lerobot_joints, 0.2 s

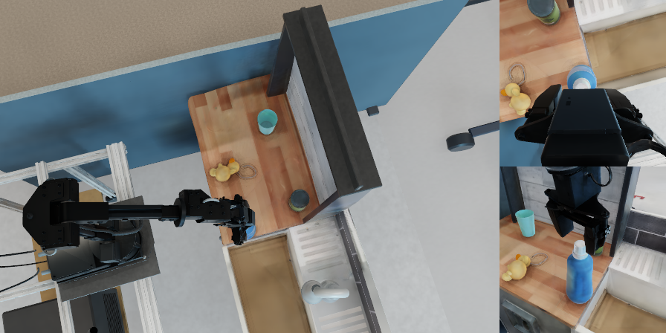R joints -10 -8 33 1 50 5, 269 -50 149, 18 -7 -98, -30 -96 1, 47. Camera 245 -163 1109, 8 22 -97, 96 -29 1
{"j1.pos": -10.4, "j2.pos": -7.8, "j3.pos": 33.4, "j4.pos": 1.1, "j5.pos": 50.1, "j6.pos": 5.4, "grip.pos": 93}

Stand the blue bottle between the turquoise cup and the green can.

{"j1.pos": -10.5, "j2.pos": -5.9, "j3.pos": 34.4, "j4.pos": 1.2, "j5.pos": 47.5, "j6.pos": 5.3, "grip.pos": 91}
